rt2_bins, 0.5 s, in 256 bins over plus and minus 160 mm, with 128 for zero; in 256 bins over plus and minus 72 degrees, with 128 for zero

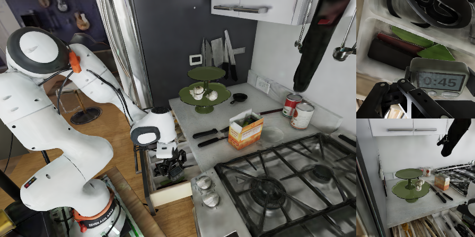R 329 -30 -81, -2 -12 -99, 100 -5 -1, 72. Camera 60 -487 613, 47 66 -58, 77 -64 -10

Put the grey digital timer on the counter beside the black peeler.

0 136 126 196 124 131 128 164
